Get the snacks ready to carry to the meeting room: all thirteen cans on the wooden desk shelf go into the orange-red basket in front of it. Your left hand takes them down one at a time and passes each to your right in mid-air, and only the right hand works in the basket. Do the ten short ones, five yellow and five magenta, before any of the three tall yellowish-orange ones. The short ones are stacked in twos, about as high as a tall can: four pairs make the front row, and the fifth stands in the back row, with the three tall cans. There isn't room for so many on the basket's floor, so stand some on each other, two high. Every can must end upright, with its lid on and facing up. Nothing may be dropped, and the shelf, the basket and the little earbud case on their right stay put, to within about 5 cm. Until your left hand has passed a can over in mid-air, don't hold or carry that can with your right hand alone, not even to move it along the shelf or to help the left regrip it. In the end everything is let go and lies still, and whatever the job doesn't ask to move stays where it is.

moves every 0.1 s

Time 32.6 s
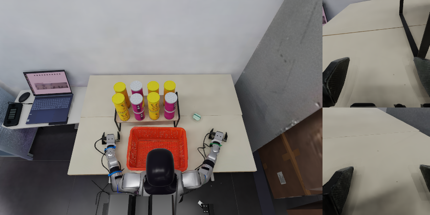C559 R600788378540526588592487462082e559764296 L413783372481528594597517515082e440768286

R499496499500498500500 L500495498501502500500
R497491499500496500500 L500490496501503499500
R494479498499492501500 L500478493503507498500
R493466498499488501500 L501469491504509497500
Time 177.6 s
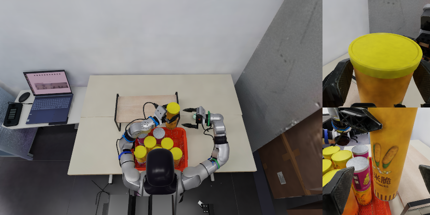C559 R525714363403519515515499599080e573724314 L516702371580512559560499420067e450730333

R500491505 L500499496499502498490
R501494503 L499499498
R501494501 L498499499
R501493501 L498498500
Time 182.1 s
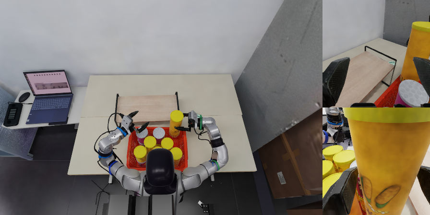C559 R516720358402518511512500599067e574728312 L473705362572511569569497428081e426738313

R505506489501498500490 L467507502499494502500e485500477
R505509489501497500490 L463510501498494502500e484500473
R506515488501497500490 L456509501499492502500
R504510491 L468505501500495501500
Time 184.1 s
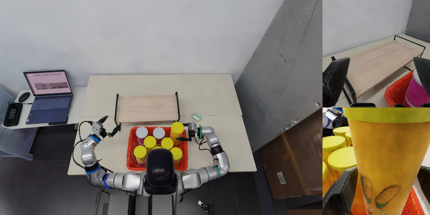C559 R517735349401517504504498600067e577736304 L435711360557511581582497443081e417739292

R501503500 L497505500497499501500
R501503500 L498506500497499501500
R501503500 L498506501497499501500
R501503500 L498506501497499502500
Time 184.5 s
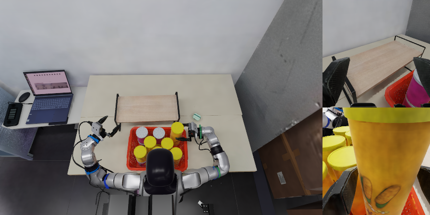C559 R517736349401517504504498600067e577736304 L434711360556512582582497443081e417739292

R501502500 L499505501497499502500
L500504500
L500502500
hold
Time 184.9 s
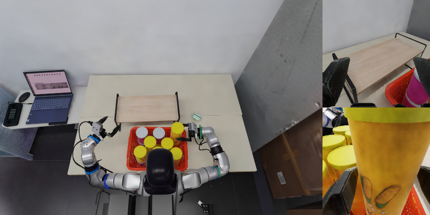C559 R517736349402517504504499600067e577736304 L434712360556514582583497444081e417739292

hold
hold
hold
R500505500
R499509500
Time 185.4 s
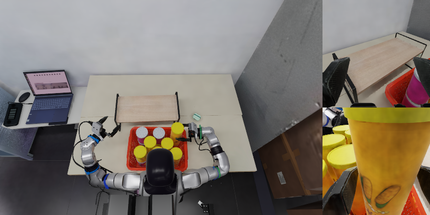C559 R517737349402517504504499600067e577737303 L434712360556515582583497444081e417739292

R497519500
R496526500
R495532500
R495533501
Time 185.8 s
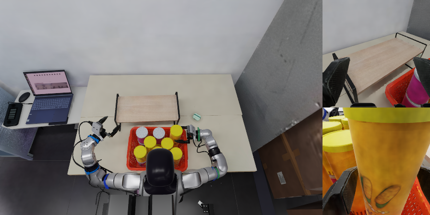C559 R516746349401517504504499600067e575741303 L434712360556515582583497444081e417739292

R496530500
R497526500
R498518499
R498512499
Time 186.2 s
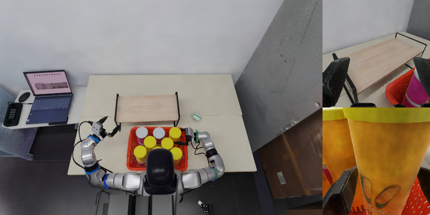C559 R515754349402517505505499600067e573746303 L434712360556515582583497444081e417739292

R498506499500499500514
R498502499500499500509
R498501498500499500506
R498501498
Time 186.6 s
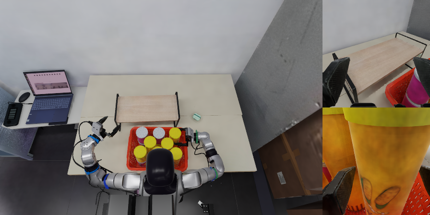C559 R515754349402517505505498600076e573746303 L434712360556515582583497444081e417739292

R498501498
R498501498
R503500498
R509498498
R522495499
R533491500
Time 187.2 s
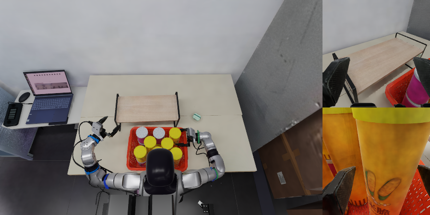C559 R518754348402518503503498600076e574745302 L434712360556515582583497444081e417739292

R537483501500503500500
R536477501500504499500
R533466501500507498505
R530459501499509498505
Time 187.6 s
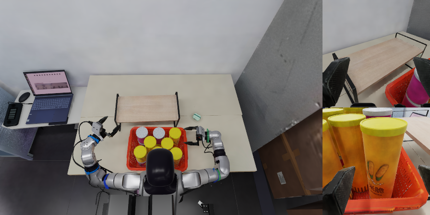C559 R532746348403521509509498600079e577737299 L434712360556515582583497444081e417739292

R533453500499511497500
R535451501500511498500e508458487
R524466501501507499500
R512481502501504502500
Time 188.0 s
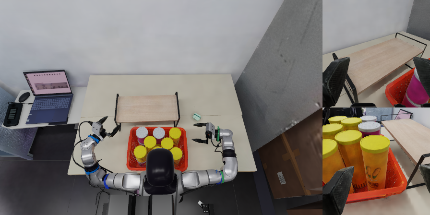C559 R541734349405526518518499598080e580726295 L434712360556515582583497444081e417739292

R503494501
R503497501
R503498502
R503498502
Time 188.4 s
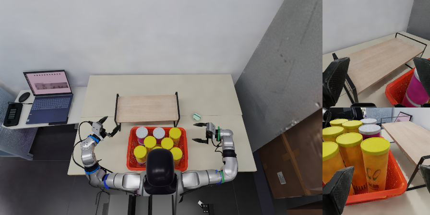C559 R541733349405524518519499598080e580726295 L434712360556515582583497444081e417739292

R502498501
hold
hold
hold
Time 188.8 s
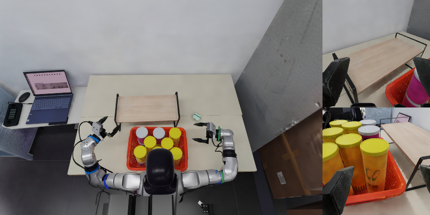C559 R541732349405524519519498598080e580726295 L434712360556515582583497444081e417739292

hold
hold
hold
hold
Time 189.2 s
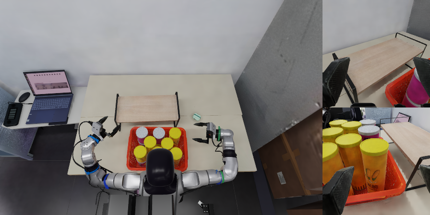C559 R541732349405524519519498598080e580725295 L434712360556515582583497444081e417739292

hold
hold
hold
hold
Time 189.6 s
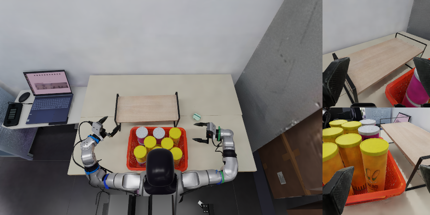C559 R541732349405524519519499598080e580725295 L434712360556515582583497444081e417739292

hold
hold
hold
hold
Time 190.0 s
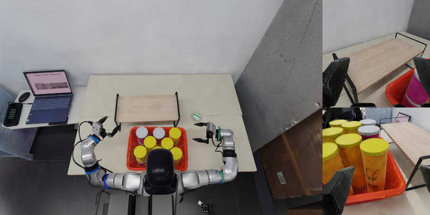C559 R541732349405524519519499598080e580725295 L434712360556515582583497444081e417739292

done
